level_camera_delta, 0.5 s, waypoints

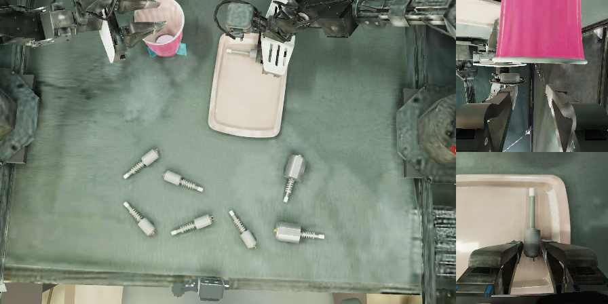R 71 911 382, -33 94 5, 14 0 99, 23. L -127 776 404, 91 30 29, -30 1 95, 34. Camera 930, 0 98 19, 100 0 0

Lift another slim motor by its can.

R500469496500500500506 L500500500500500500501
